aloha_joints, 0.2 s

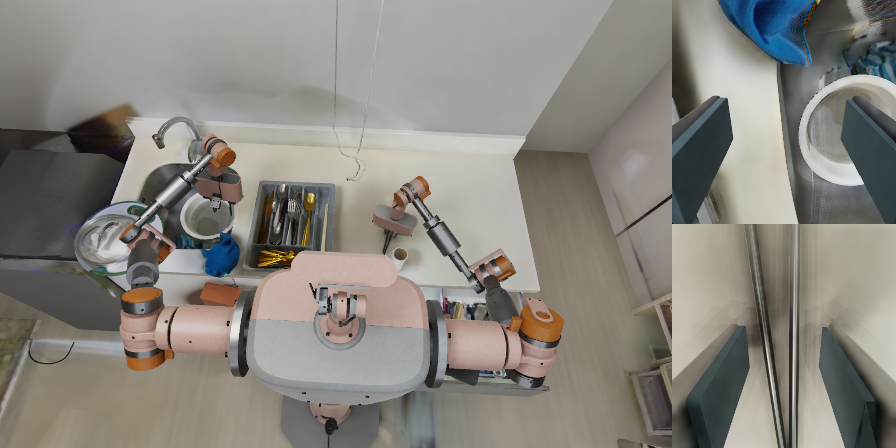R joints 144 -83 -134 -72 33 104 59, 497 -180 25, 14 -4 -99, -34 -94 -1, 32. L joints -134 -64 136 -90 -52 114 144, 496 404 130, -17 6 -98, 14 99 4, 51. Camera -189 10 1293, 49 1 -87, 5 -100 2
[-2.339, -1.120, 2.377, -1.564, -0.911, 1.992, 2.520, 0.65, 2.505, -1.453, -2.335, -1.258, 0.577, 1.824, 1.022, 0.41]

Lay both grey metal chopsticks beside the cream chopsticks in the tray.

[-2.339, -1.120, 2.377, -1.564, -0.911, 1.992, 2.520, 0.65, 2.505, -1.453, -2.334, -1.258, 0.577, 1.824, 1.022, 0.41]
